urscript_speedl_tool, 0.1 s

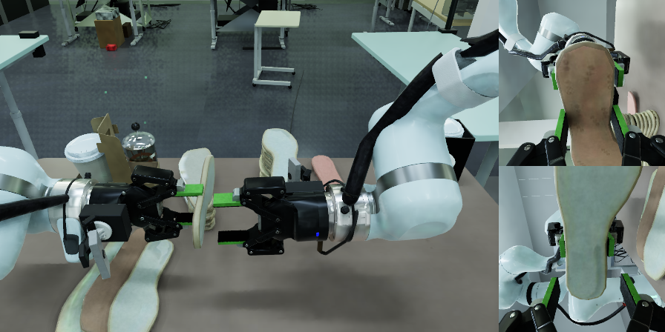R -48 380 412, -100 3 -2, 3 100 2, 76. L -82 380 448, 100 0 1, 0 100 -1, 55. Camera 562, 0 56 83, 100 0 0

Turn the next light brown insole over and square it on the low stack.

speedl(in_tool([-0.004, -0.005, 0.013, 0.06, -0.03, 0.09]), a=5) # right
rq_move(38) # right
speedl(in_tool([-0.002, -0.003, 0.001, -0.03, -0.01, 0.02]), a=5) # left
rq_move(211) # left
